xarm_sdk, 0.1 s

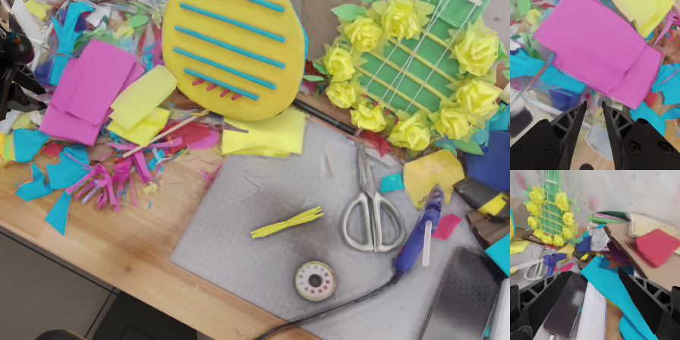R 358 -303 163, 77 21 -60, 28 -96 2, 82. L 338 476 9, 19 -24 -95, -79 -62 0, 29. Camera 114 -21 811, 31 16 -94, 45 -89 0
right.set_servo_cartesian([358.1, -302.9, 163.0, 178.3, -53.0, 17.3])
right.set_gripper_position(850)
left.set_servo_cartesian([338.4, 476.3, 9.3, -179.8, -17.9, -52.1])
left.set_gripper_position(300)

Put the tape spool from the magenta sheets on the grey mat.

left.set_servo_cartesian([338.6, 476.1, 9.4, -179.9, -17.9, -52.2])
left.set_gripper_position(270)
